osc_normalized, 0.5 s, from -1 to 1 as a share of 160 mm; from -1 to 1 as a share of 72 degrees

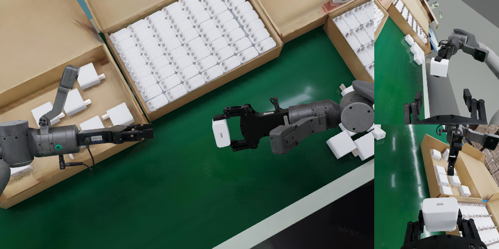R 381 -74 178, 10 93 -36, 83 12 54, 50. L 400 86 197, -3 -100 -5, -44 -3 90, 70. Camera 124 46 1097, 29 -5 -96, -16 -99 0

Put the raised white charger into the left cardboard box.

[0.019, 0.368, 0.140, 0.141, 0.135, -0.159, 0.79, -0.094, -0.386, 0.040, -0.083, 0.052, 0.031, -1.00]
